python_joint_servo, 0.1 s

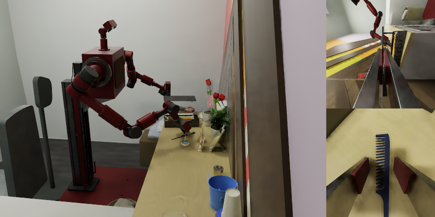R joints 137 -101 -127 -64 21 72 -1, 529 52 17, 44 38 -81, 65 -76 0, 40. L joints -82 -43 97 -67 41 -95 28, 362 503 138, 14 -99 -1, -1 1 -100, 2. Camera 564 -1837 882, -10 93 -34, 99 10 0
right.servo_j([2.398, -1.758, -2.210, -1.117, 0.371, 1.260, -0.013])
right.gripper.move(0.040)
left.servo_j([-1.427, -0.750, 1.687, -1.162, 0.711, -1.666, 0.494])
left.gripper.move(0.002)

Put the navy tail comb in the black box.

right.servo_j([2.397, -1.758, -2.210, -1.117, 0.371, 1.260, -0.012])
right.gripper.move(0.036)
left.gripper.move(0.000)
